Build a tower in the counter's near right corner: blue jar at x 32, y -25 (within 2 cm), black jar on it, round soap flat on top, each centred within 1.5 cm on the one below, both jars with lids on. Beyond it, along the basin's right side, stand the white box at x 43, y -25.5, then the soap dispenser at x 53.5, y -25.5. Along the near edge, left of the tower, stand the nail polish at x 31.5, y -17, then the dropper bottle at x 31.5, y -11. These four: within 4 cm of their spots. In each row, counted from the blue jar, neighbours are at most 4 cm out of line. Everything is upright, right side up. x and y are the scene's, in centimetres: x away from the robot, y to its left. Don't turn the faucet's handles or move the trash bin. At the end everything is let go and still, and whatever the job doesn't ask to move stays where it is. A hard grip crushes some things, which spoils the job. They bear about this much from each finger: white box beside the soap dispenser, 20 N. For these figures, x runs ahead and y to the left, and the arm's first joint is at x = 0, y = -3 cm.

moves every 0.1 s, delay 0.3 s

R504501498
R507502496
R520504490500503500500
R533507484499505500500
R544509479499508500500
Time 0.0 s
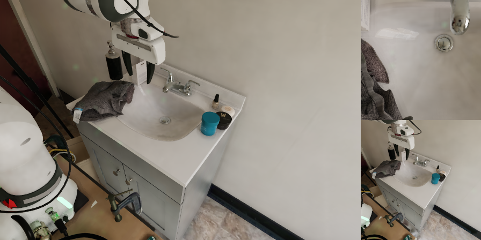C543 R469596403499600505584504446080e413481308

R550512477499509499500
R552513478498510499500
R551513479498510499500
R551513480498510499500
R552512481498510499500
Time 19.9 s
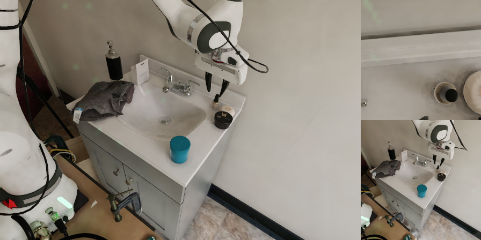C543 R543614412508599510577500437049e454496341

R499499499
R499499499
R499499499
R499499499
R499499499
R499499499
R499499499
R499499499
R499499499
R499499499
R506502507
R513505515
R517513519
R519522521
R516529518
R512533514
R510532511
R510529510
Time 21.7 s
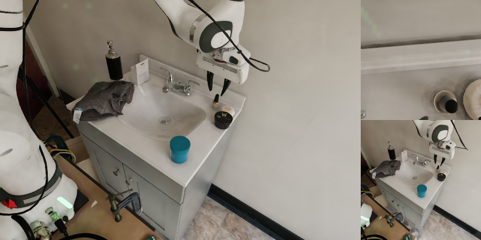C543 R545615414508599511578500437049e455498343

R510521510
R510514510
R509509510
R509506510
R507506508
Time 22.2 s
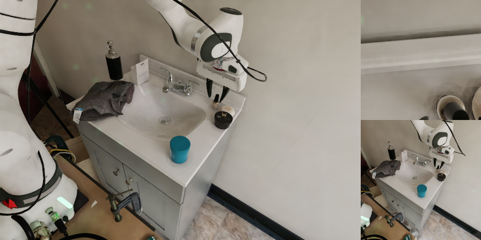C543 R546623415507599509578500437049e459502346

R505505506
R502504504501500500460
R501502502501500500460
R500500500501500500466
R499499498500500500482
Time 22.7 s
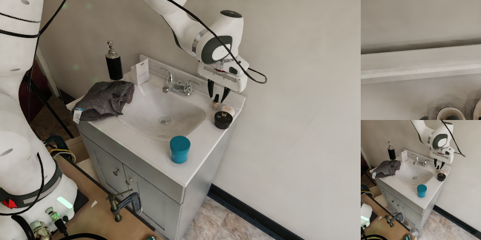C543 R548625417508599510578500437035e460504347

R499499498500500500482
R499499498500500500482
R494489498
R488480497
R486469497
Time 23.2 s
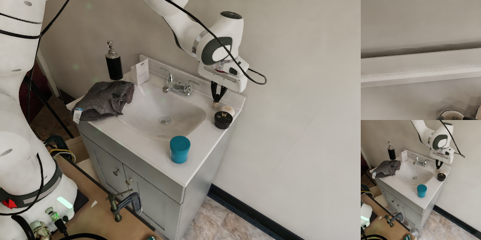C543 R548625418508599511577501437019e461504347

R485460495
R484465493
R485473491
R485484490
R487491491497501502490
R487495491497501502490
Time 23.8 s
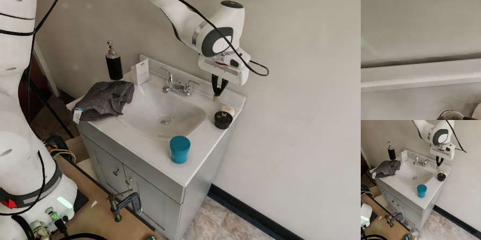C543 R548616419510599513578501437019e458501345

R488495492497501502490
R489495492
R489495493
R491494494
R494495495
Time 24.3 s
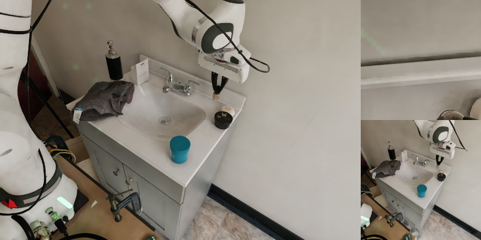C543 R547615419509599513578501437019e457500344

R497497495
R500499495
R502501496
R502502498
R502502500
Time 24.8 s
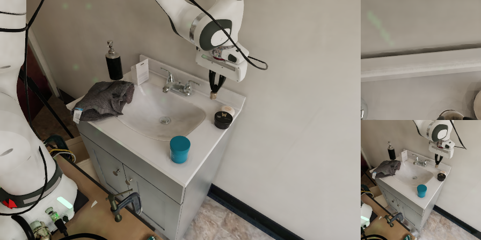C543 R544613418507599511577502437019e456498343

R502501502
R502501502
R502501502
R502501502
R502501502
R502501502
R502501502
R502501502
R502501502
R502501502
R502501502
R502501502
R502501502
R502501502
R502501501
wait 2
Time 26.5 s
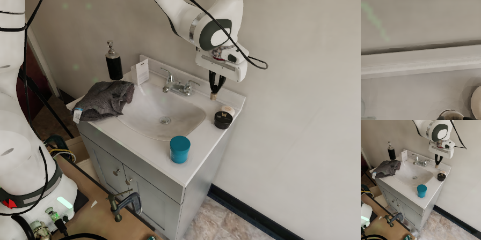C543 R544614417508599510577501437019e455498343

hold
R497500498
R493499496
R481500488500502499490
R468500480500503499490
R456499472500506500490
R449495466500508500490
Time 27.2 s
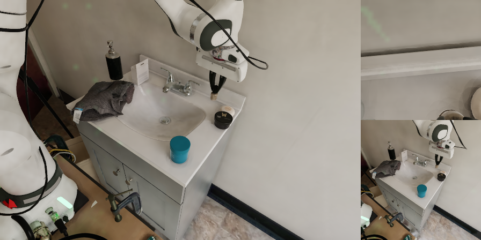C543 R544614417508599510577501436019e455498343

R446491461501510500490
R445490459501511500490
R445490457501511500490
R445491456501511500490
R446492456501511499490
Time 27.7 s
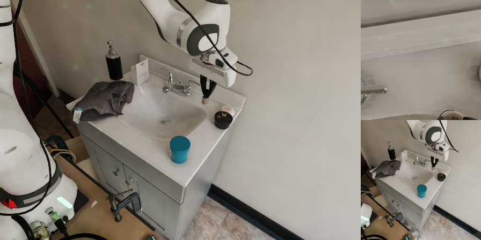C543 R534616411509599509571500430019e449493340

R447493455501511499490
R449494454501511499490
R450494453501511500490
R452494452501511500490
R454494451501510500490
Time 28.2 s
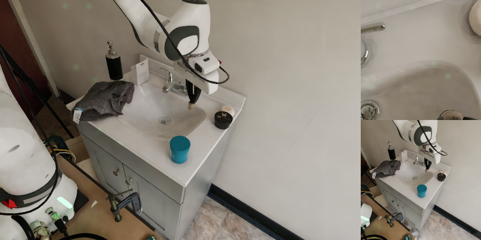C543 R517615398511599508560500420019e438486329

R457494449501510499490
R459495447501511499490
R463496445501511499490
R465497444502511499490
R467499444502511499490
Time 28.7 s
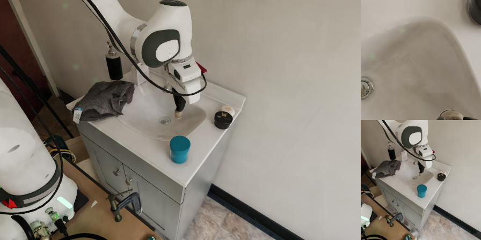C543 R505615384511599506548500412019e427482318

R468500444502510499490
R469505448501508499490
R472508454501505499490
R475510461501503499490
R481514471
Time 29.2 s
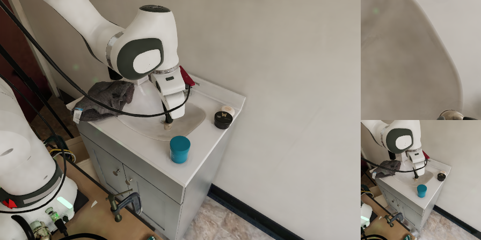C543 R497615367511599504536500407019e417481307

R485516480
R489517486
R491516489
R493516490
R494516490
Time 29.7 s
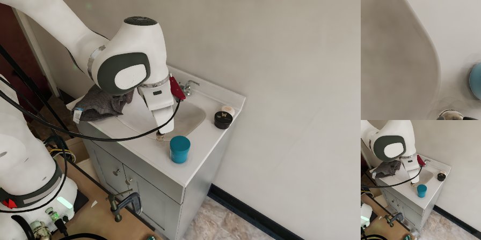C543 R492619359513599505534501406018e412481303

R494515491
R495514491
R495513491
R495512492
R494511492
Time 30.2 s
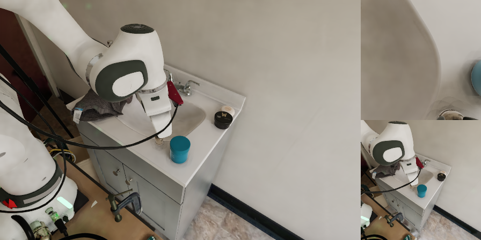C543 R492621358513599506534501406018e414481305

R494510492
R494509492
R494508492
R494507492
R494507492
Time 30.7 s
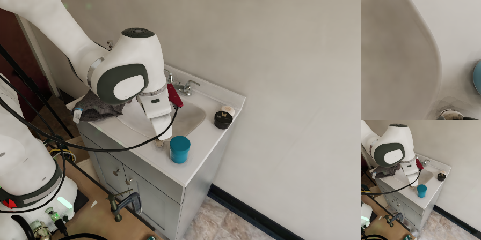C543 R492623358513599505534501406018e416481306

R495506492
R495505493
R496503495
R498502498
hold
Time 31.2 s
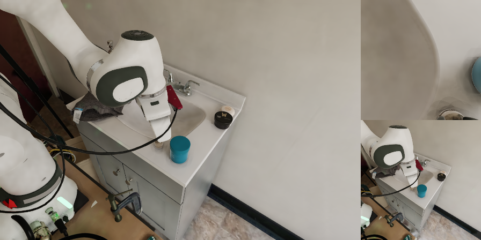C543 R491625356512599505533501406018e416481307

hold
hold
hold
R500499500500500500531
R500499500500500500531
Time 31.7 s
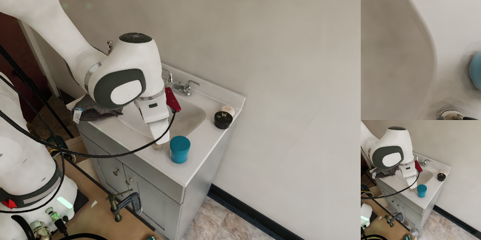C543 R490625356513599505534500406018e416481307

R500499500500500500524
R500499500500500500505
hold
hold
hold
R500491500
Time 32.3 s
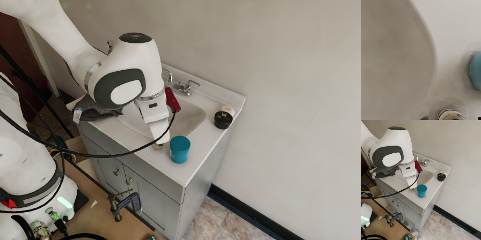C543 R490625356513599505534500406048e414481306

R500484500
R500469500
R499456500
R503449506
R505446513
R510457525501497503500
R515470533500496505500
R520486540500495506500
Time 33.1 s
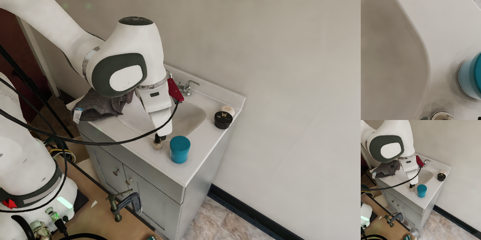C543 R493613356515599504533499406048e408481301

R524499543499495507500
R528509544498495508532
R532515544497495509532
R536517542497495509518
R539518540497495508500
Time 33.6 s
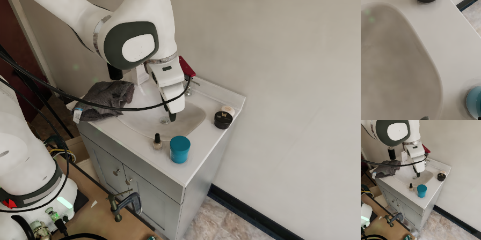C543 R500604366515599506537500407055e409482301

R542517535497495508500
R544517532497495508500
R547515527498495508500
R549514523498495507500
R550514519498495507500
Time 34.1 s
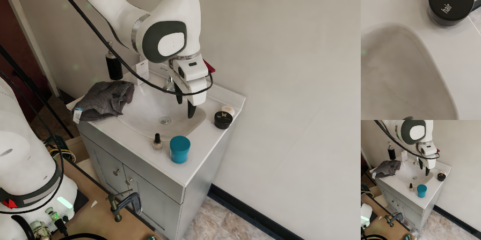C543 R513608377510599503542499409079e426481315

R548514516498495507500
R536511513499497506500
R532511512499497506500
R527510511500497505500
R525509511500497505500
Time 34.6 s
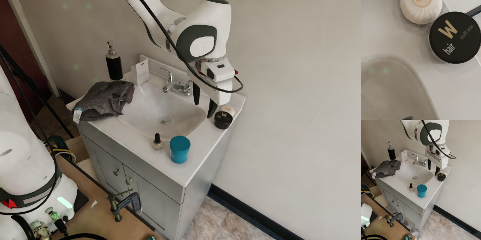C543 R530613382506600501547498412079e441486327

R522508510500498505500
R517509510500498505500
R512509510500499504500
R509509509501499504500
R507508509501499504500
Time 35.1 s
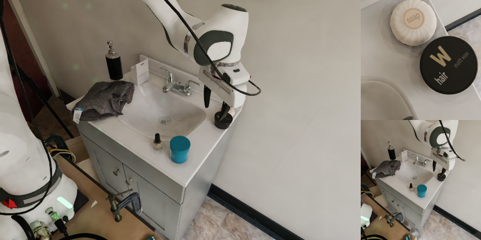C543 R540616383503600500549498413079e449491333

R506507508501499504500
R507507508501499503500
R505506508501499503500
R504504508501500503500
R502502508502500503500
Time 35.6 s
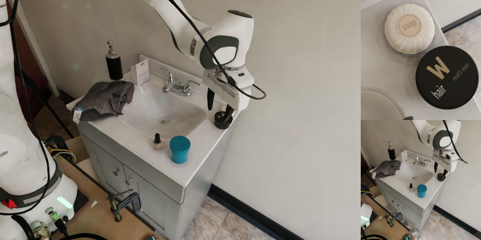C543 R543620384502600499550498413079e453493335

R501500508502500503500
R500499508502500503500
R500499508
R500499507
R500500505
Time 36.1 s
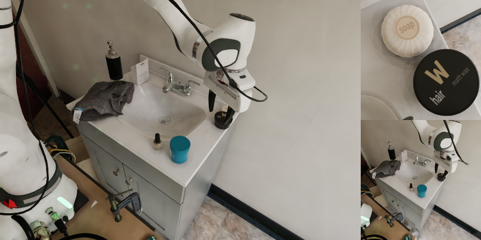C543 R544621384501600500550499413079e454494336

R499500503
hold
hold
hold
hold
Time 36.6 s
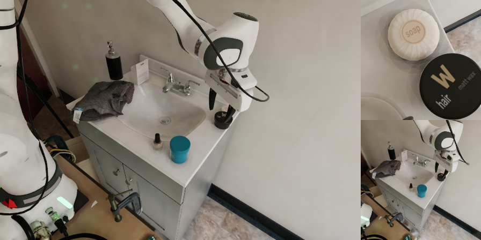C543 R544621386499600501550501413079e455495337

hold
hold
hold
hold
hold
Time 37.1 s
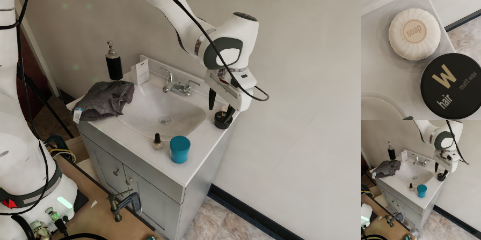C543 R544621386499600500550501413079e455496337

R500504499
R500508499
R503522500
R506535502
R514535506
R521530511
R526519514
R529511515
R523506512
R516504508
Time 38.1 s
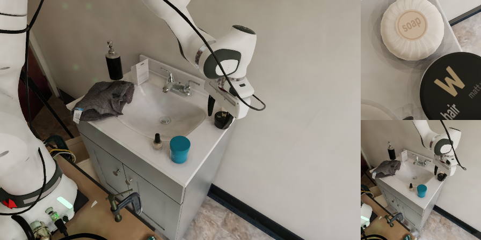C543 R546630387497600499550501413079e459499341

R510503504
R506502501
R504501501
R502501501
R500500502500499500460
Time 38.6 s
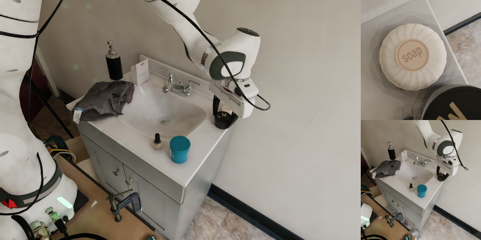C543 R551632390499600500550500413079e462503343

R499500501500499500460
R498500501500500500460
R499500500500500500460
R499500499500500500460
R496488495
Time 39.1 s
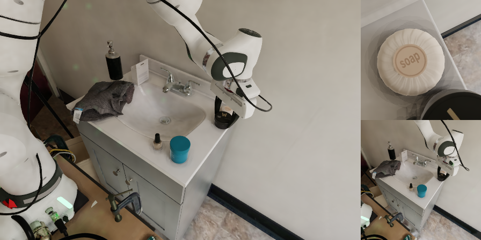C543 R552632390499600501550501414072e463503343

R493477491
R492465490
R491456489
R491460490
R491470490
R492481490
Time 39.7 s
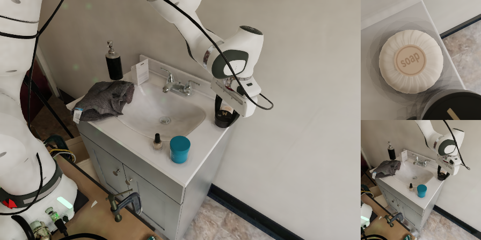C543 R552629390499600501550501413072e462502342

R492490490
R493494490
R493494490
R494494490
R495493491
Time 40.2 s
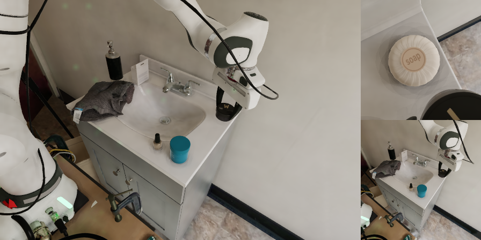C543 R551621390499600502550502413072e459499339

R495493491
R496494493
R497496496
R498498499
hold
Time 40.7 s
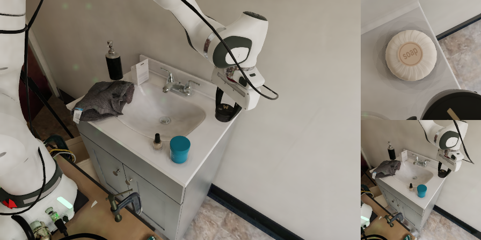C543 R550620387499600501550502414072e458498338

R501502502
R502502502
R502502501
R503502501
R503502501
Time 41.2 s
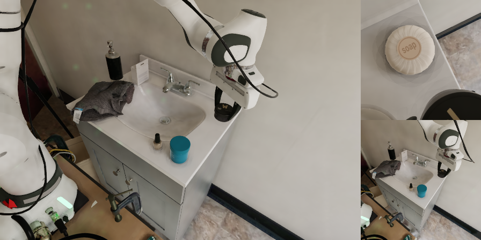C543 R549619387499600501551501414072e457497338

R502502501
R502502502
R502502502
R502502502
R502502502
R503501501
R503501501
R503500501
R503500501
R502500501
